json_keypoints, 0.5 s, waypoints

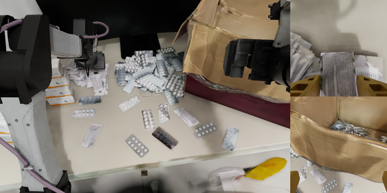R 269 -173 309, 84 2 -55, 1 -100 -1, 94. L 511 304 39, 60 20 -78, 23 -97 -8, 40. Camera -57 -6 573, 62 12 -78, 14 -99 -5
{"right": {"points": [168.6, -174.6, 374.7, 268.2, -115.6, 309.7, 269.8, -229.5, 308.6]}, "left": {"points": [439.1, 280.2, 132.7, 517.4, 275.1, 37.1, 503.7, 333.3, 41.6]}}

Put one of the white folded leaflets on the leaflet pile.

{"right": {"points": [168.6, -174.6, 374.9, 268.3, -115.6, 309.9, 269.9, -229.5, 308.8]}, "left": {"points": [439.1, 280.3, 132.7, 518.9, 269.2, 36.6, 502.1, 340.0, 42.3]}}
